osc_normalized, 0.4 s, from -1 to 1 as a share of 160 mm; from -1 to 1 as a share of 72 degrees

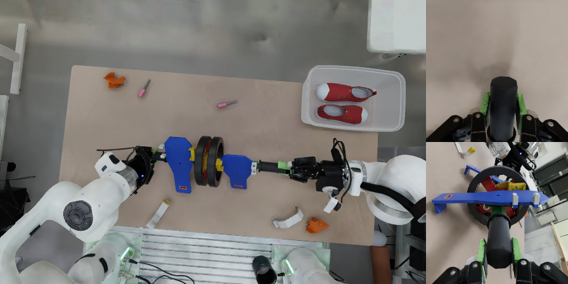R 416 -208 140, 1 97 -22, 49 19 85, 31. L 419 221 45, 40 -20 -89, 91 8 40, 31. Camera 448 11 819, 5 0 -100, 8 -100 0

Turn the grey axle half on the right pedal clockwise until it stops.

[-0.001, 0.010, 0.005, 0.000, 0.000, 0.000, -0.28, 0.000, 0.000, 0.000, 0.000, 0.000, 0.000, 1.00]
